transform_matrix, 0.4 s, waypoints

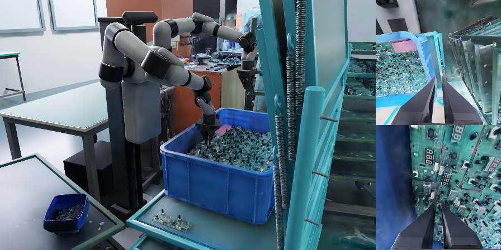R 292 72 143, -1 0 -100, 96 27 -1, 11. L 278 460 313, 1 4 -100, 6 100 4, 14. Camera 916 -975 666, -54 77 -34, 82 57 0
right matrix: -0.274 0.962 -0.007 0.292 0.962 0.274 0.001 0.072 0.003 -0.006 -1.000 0.143; gripper: 0.011
left matrix: -0.998 0.058 0.015 0.278 0.058 0.998 0.036 0.460 -0.013 0.037 -0.999 0.313; gripper: 0.014

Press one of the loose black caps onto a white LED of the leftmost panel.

right matrix: -0.275 0.962 0.001 0.292 0.962 0.275 -0.003 0.072 -0.004 0.000 -1.000 0.128; gripper: 0.010
